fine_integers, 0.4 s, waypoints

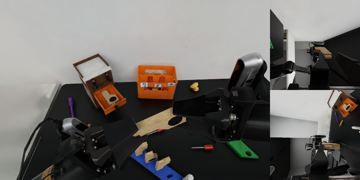R 153 -34 413, 27 94 -23, 8 -26 -96, 48. L 129 47 405, 42 -85 30, -10 29 95, 43. Camera 27 36 628, 65 3 -76, -1 -100 -4
15339,-3399,41307,-18113,1189,-2996,4798,12859,4695,40491,12331,3087,3661,4287

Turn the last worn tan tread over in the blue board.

14668,-13239,36868,-21565,837,-7046,4267,13904,3549,34954,15777,1158,6337,4346
